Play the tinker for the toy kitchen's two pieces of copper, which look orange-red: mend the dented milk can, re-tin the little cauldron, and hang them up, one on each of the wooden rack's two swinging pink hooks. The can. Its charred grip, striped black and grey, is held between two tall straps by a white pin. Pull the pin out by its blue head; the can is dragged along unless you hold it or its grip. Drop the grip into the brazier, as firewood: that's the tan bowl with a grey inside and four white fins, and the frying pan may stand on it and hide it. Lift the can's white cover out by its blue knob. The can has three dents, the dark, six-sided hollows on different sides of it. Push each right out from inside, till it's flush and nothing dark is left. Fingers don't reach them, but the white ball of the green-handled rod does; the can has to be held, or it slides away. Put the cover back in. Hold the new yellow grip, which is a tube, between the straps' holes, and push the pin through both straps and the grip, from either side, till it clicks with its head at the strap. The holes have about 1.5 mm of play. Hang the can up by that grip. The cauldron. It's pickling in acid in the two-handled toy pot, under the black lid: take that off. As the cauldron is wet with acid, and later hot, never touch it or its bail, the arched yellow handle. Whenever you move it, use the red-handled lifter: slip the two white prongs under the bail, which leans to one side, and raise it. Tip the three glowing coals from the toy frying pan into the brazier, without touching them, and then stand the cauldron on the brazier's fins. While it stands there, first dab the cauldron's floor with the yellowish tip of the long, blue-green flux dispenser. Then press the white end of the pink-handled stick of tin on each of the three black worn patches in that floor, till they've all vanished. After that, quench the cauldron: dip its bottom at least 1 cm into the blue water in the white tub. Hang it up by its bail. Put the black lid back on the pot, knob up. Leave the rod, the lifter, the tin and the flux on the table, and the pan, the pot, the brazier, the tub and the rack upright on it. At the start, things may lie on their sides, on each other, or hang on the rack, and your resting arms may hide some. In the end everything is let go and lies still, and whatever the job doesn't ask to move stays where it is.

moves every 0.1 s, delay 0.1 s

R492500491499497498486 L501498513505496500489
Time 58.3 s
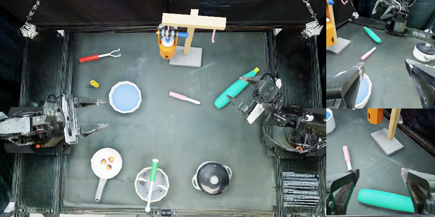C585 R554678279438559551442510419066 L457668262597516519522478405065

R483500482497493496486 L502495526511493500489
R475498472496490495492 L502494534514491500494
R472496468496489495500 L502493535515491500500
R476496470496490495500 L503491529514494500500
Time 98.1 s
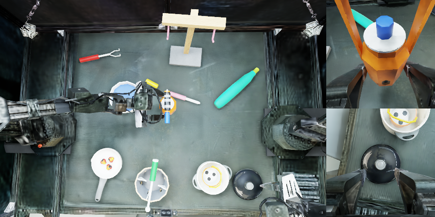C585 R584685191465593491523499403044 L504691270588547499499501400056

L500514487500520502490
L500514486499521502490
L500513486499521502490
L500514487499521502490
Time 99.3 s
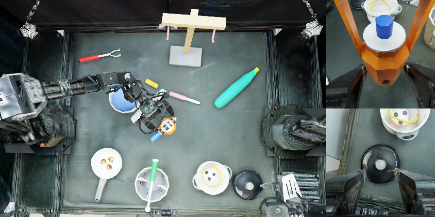C585 R584685191465593491523499403044 L505696250558549436425502434056

L502510485497520501490
L502508488496513501490
L502511491496507501490
L502513495497503501490
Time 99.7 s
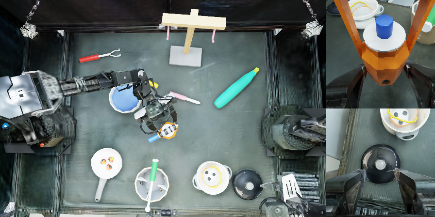C585 R584685191465593491523499403044 L505697246543549424413502451056

L503514496497502501490
L503513496497501501490
L502513496497501501490
L503512496497501501490
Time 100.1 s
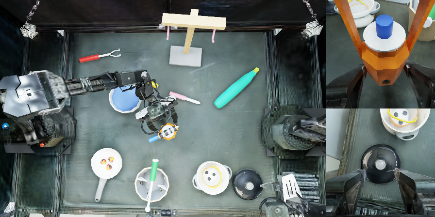C585 R584685191465593491523499403044 L505701245540550423411501455056

L503512496497502501490
L503509495497501500490
L502507496497500500490
L502505497496499500490
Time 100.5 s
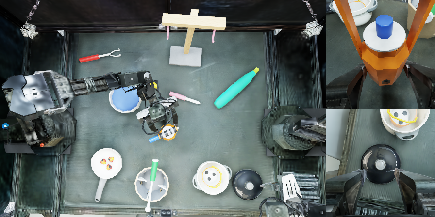C585 R584685191465593491523499403044 L505703245537550422410501457056

L502505498496499501490
L503505498496498501490
L503504498497498501490
L502503499
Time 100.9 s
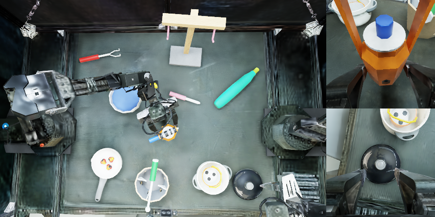C585 R584685191465593491523499403044 L505704244537549421409500457056

L502502499
hold
hold
hold
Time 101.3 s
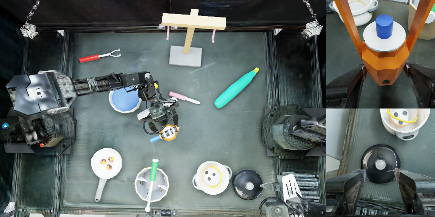C585 R584685191465593491523499403044 L505704244538548421410499456056

hold
L500505500
L499509501
L499508500
L499508501
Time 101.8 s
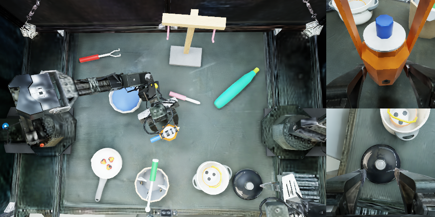C585 R584685191465593491523499403044 L505706244538548421410499456056

L498509502
L497510501
L497506501
L497507501
